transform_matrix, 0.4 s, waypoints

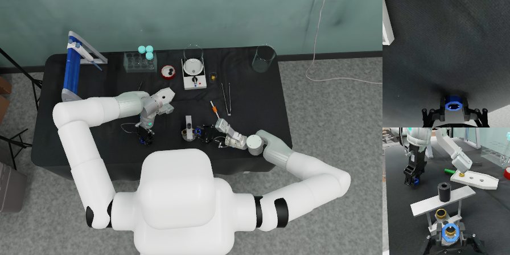R 361 -52 70, 35 88 -31, 93 -36 0, 27. L 339 200 21, -23 23 -95, -70 -71 0, 27. Camera -42 -16 1229, 34 0 -94, 0 -100 0
right matrix: 0.109 0.932 0.346 0.361 0.292 -0.363 0.885 -0.052 0.950 0.004 -0.312 0.070; gripper: 0.027
left matrix: 0.678 -0.699 -0.228 0.339 -0.662 -0.715 0.226 0.200 -0.321 -0.002 -0.947 0.021; gripper: 0.027

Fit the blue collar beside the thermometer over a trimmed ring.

right matrix: 0.110 0.932 0.345 0.361 0.292 -0.362 0.885 -0.052 0.950 0.004 -0.312 0.070; gripper: 0.016
left matrix: 0.677 -0.698 -0.234 0.338 -0.659 -0.716 0.228 0.200 -0.327 0.000 -0.945 0.018; gripper: 0.017
